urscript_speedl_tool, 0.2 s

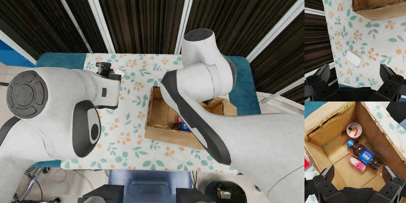R 180 604 214, 21 95 -23, -71 -2 -71, 85. L -153 486 250, 10 86 49, -16 50 -85, 85. Camera 848, 0 93 36, 100 0 0

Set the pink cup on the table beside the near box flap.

speedl(in_tool([0.002, -0.006, 0.007, 0.02, 0.04, 0.00]), a=5) # right
rq_move(0) # right
speedl(in_tool([0.000, 0.000, 0.000, 0.00, 0.00, 0.00]), a=5) # left
rq_move(0) # left
